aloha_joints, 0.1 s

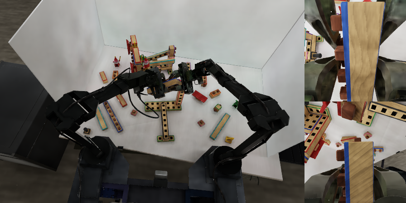R joints 17 1 23 52 59 60, 331 -27 255, 2 71 -70, -93 -24 -27, 43. L joints -38 -5 27 -15 32 -129, 327 -4 246, 38 -46 -80, -92 -26 -28, 43. Camera -197 31 996, 50 3 -87, 7 -100 1
[-0.665, -0.082, 0.479, -0.270, 0.554, -2.255, 0.63, 0.293, 0.020, 0.398, 0.902, 1.028, 1.051, 0.64]

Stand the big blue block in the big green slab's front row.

[-0.658, -0.089, 0.488, -0.269, 0.554, -2.255, 0.00, 0.293, 0.018, 0.395, 0.900, 1.032, 1.055, 1.00]
